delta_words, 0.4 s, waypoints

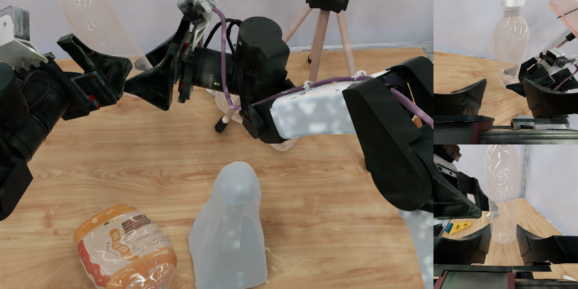R -121 493 569, -97 -12 20, 18 10 98, 55. L -169 462 538, 30 0 95, 82 -50 -26, 90. Camera 707, 0 76 65, 100 0 0

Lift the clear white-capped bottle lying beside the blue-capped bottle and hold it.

R tipaway 0 close 40 L right 25 up 10 away 49 tipaway 4 ccw 1 tipright 1
